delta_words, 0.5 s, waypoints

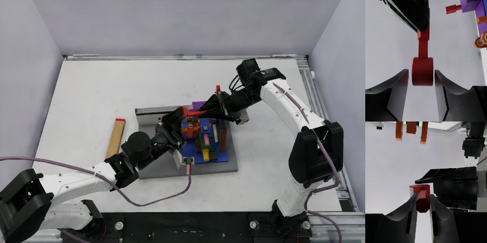R 61 717 465, -80 59 -11, 20 8 -98, 16. L -11 704 446, 75 5 66, -16 98 11, 38. Camera 954, 0 86 52, 100 0 0

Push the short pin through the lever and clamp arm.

R up 1 away 2 tipaway 4 close 16 L left 54 down 4 near 21 tipnear 11 ccw 6 tipright 2 open 1
